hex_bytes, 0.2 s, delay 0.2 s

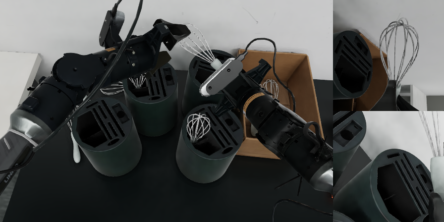R 137 495 356, -20 50 84, 68 -54 48, 9. L 13 405 366, 72 33 61, 42 -91 0, 75. Camera 800, 0 88 47, 100 0 0

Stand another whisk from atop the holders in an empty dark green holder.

7FF8088018108087FCF8D8017EC7F37FF7E07D93ED
